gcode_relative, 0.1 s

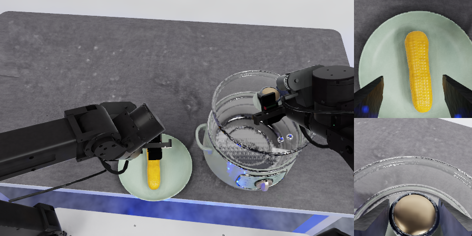R 284 -166 273, 76 38 -52, 45 -89 1, 45. L 201 114 140, 45 -9 -89, 5 -99 13, 53. Camera -132 1 767, 56 4 -83, 8 -100 1

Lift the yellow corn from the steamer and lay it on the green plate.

T1 G91 G1 X0.0 Y0.4 Z-12.9 A0.1 B-0.2 C0.0 S1.8
T2 G91 G1 X0.0 Y0.0 Z0.0 A0.0 B0.0 C0.0 S53.6
